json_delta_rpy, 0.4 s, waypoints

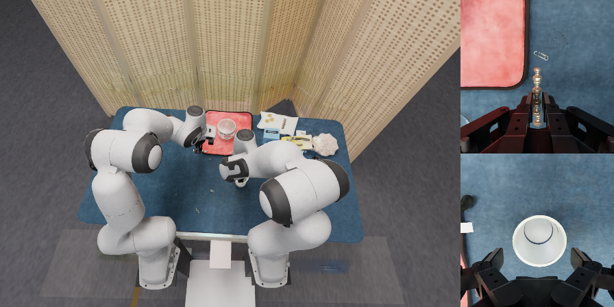R 349 -124 112, -1 1 -100, -100 3 1, 85. L 499 84 88, 3 2 -100, -100 6 -3, 12. Camera -196 -44 1231, 51 -2 -86, -1 -100 2

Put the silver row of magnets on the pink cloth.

{"right": {"position": {"x": -0.2, "y": -0.6, "z": -0.4}, "rotation": {"roll": -0.3, "pitch": -0.1, "yaw": 0.2}}, "left": {"position": {"x": 79.8, "y": -49.2, "z": -36.2}, "rotation": {"roll": -1.7, "pitch": 1.7, "yaw": 0.0}, "grip": 0.00}}
